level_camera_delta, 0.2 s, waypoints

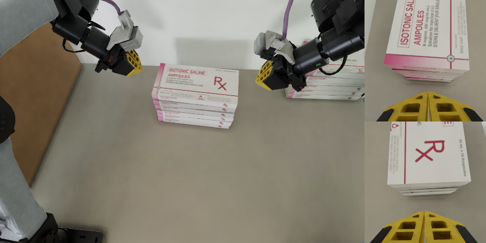R 178 384 316, -63 77 10, 17 1 98, 0. L -131 383 367, 70 71 -5, -6 -1 -100, 0. Camera 560, -3 88 47, 100 4 0

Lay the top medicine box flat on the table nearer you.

R493510512500500499500 L508513511502500500500
